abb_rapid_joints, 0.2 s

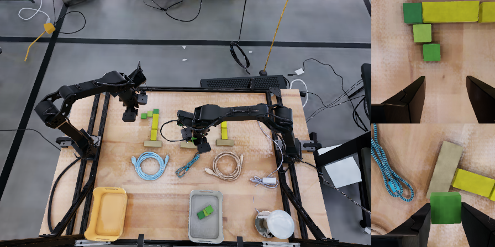R joints -8 119 93 -56 -3 -26, 59 -36 78, -3 13 -99, 95 33 1, 27. L joints 47 91 61 -56 5 46, 189 247 98, -1 -14 -99, -100 -1 1, 37. Camera -298 11 1043, 41 0 -91, 2 -100 1
T_ROB_R: MoveAbsJ [-8.0,119.3,93.1,-55.6,-3.0,-25.5], vmax, fine, tool0;
T_ROB_R: g_MoveTo 26.8;
T_ROB_L: MoveAbsJ [46.6,90.6,60.8,-55.5,5.2,45.9], vmax, fine, tool0;
T_ROB_L: g_MoveTo 36.6;

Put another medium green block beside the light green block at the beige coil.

T_ROB_R: MoveAbsJ [-20.1,118.4,87.9,-51.5,-3.3,-28.6], vmax, fine, tool0;
T_ROB_R: g_MoveTo 13.3;
T_ROB_L: g_MoveTo 36.4;
